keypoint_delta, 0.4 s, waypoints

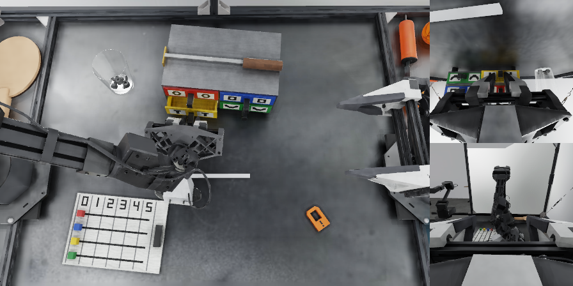R 172 382 121, -100 -6 -2, -2 -1 100, 81. L -57 645 244, 8 71 70, -99 1 11, 21. Camera 688, -1 96 29, 100 1 0

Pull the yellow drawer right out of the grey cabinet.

R500500500500500500500500500 L500500500511500499489500501
